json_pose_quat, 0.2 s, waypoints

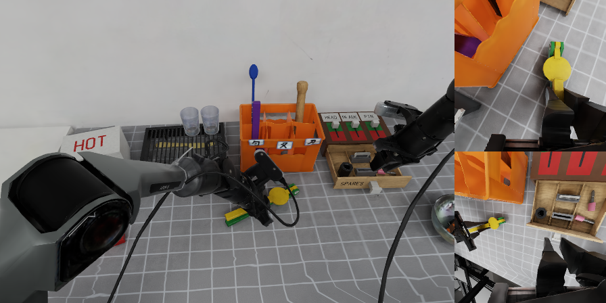R 389 -293 104, 7 31 -95, 12 -94 -30, 24. L 347 -32 20, 22 -45 -86, -90 -44 0, 15. Camera 11 35 589, 66 2 -75, 0 -100 -3
{"right": {"position": [0.389, -0.293, 0.104], "rotation": [0.157, -0.985, -0.055, -0.043], "gripper": 0.024}, "left": {"position": [0.347, -0.032, 0.020], "rotation": [0.137, 0.818, -0.512, 0.223], "gripper": 0.015}}

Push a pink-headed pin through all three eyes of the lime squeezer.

{"right": {"position": [0.442, -0.335, 0.089], "rotation": [0.072, -0.987, -0.078, -0.123]}, "left": {"gripper": 0.000}}
